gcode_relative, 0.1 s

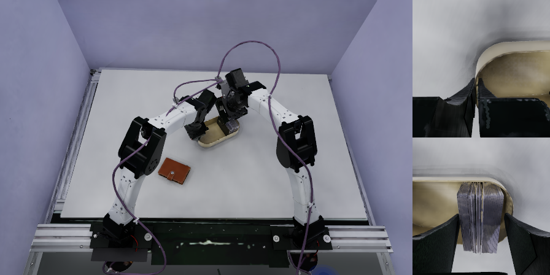R 462 -65 53, 33 28 -90, 50 -86 -9, 57. L 385 64 25, 29 8 -95, 49 -87 8, 2. Camera -165 54 957, 51 -3 -86, 1 -100 4

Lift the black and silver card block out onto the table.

T1 G91 G1 X0.1 Y-0.2 Z-0.3 A-0.2 B0.3 C-0.3 S16.7
T2 G91 G1 X0.0 Y0.0 Z0.0 A0.0 B0.0 C0.0 S0.0
